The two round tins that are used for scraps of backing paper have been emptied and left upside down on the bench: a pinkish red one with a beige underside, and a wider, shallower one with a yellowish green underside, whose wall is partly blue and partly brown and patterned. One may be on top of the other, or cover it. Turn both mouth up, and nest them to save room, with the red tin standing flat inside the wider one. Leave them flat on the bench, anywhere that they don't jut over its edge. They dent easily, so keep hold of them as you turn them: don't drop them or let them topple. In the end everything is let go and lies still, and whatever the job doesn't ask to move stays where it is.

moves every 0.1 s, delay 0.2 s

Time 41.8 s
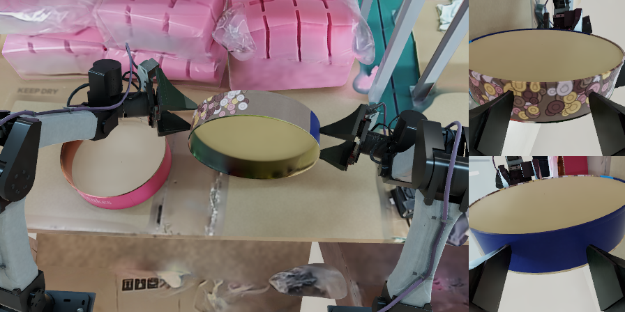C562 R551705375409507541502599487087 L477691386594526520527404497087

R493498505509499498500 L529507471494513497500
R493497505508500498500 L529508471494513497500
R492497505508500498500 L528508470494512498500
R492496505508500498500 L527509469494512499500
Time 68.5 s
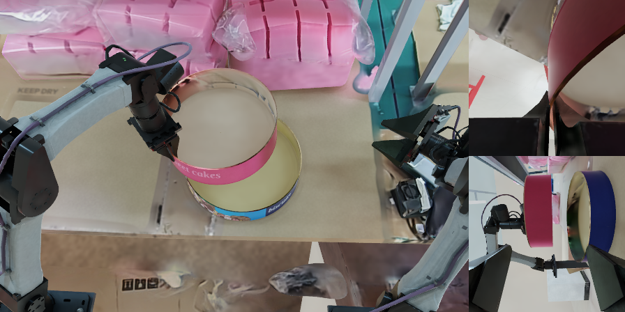C562 R586701378423505563504600497087 L467698362506600499583496556003

L517515498500498504498
L512512499499499503498
L510513499
L509513500
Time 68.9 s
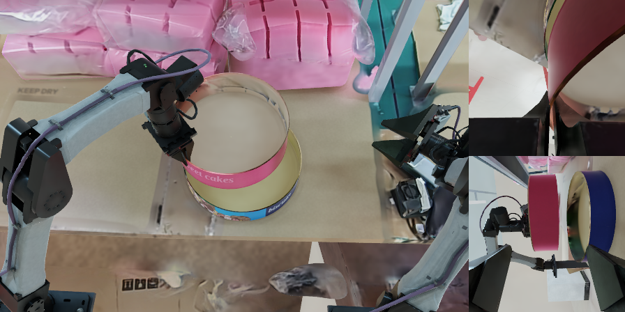C562 R586701378423505563504600497087 L473700360503600500582498557003

L509514499
L511515499498500502498
L512515499
L512514500
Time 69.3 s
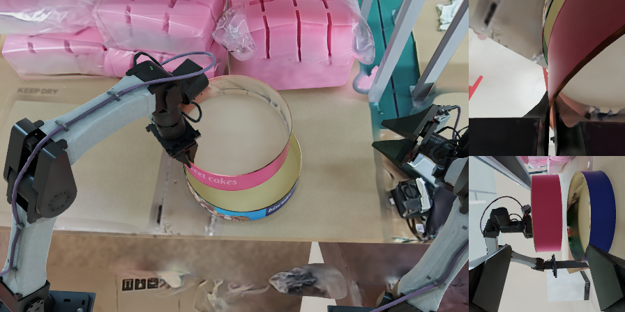C562 R586701378423505563504600497087 L475702360501600499582499558003

L509513499
L507511501
L505509502
L504509502
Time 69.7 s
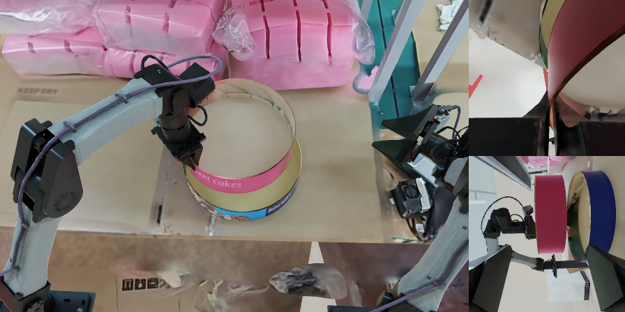C562 R586701378423505563504600497087 L477703359501600499582500558003

L504509502
L504509502
L504508502
L503505501
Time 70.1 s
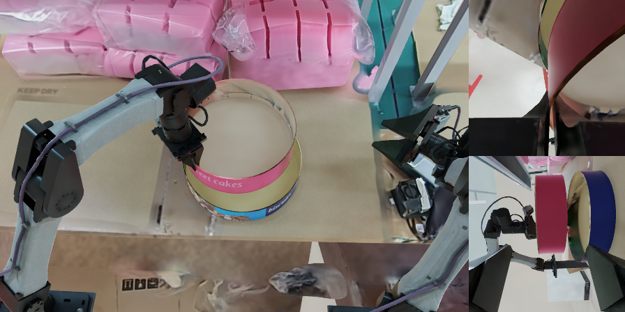C562 R586701378423505563504600497087 L477704359501600498582500558003

L502501500
hold
hold
hold
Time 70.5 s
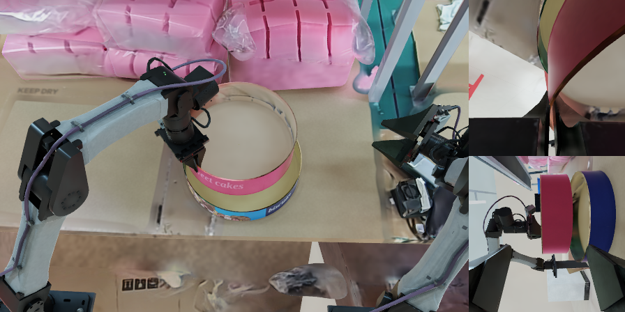C562 R586701378423505563504600497087 L478706359500600498582502558003

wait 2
L502506498
L504512495500500498498
L505519492
L505524489499500497498
L504527492499499497498
L504529496501499496498
L504531500501499496498
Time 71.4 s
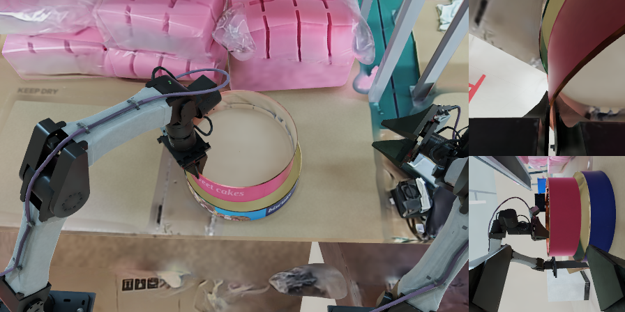C562 R586701378423505563504600497087 L478713356498600496582504557003

L504532500501499496498
L504527500501499497498
L503528499
L502528498
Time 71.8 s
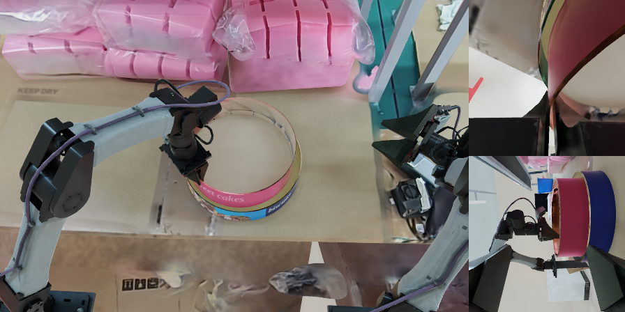C562 R586701378423505563504600497087 L478719356500600498582501557003

L501528496
L500526495
L499521495
L499519495497500500498
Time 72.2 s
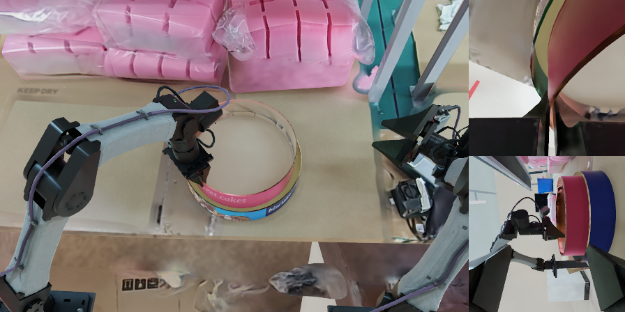C562 R586701378423505563504600497087 L479724357501600499582499557003

L498519495496500501498
L498520494496500502498
L498519494496500502498
L500513496497500501498
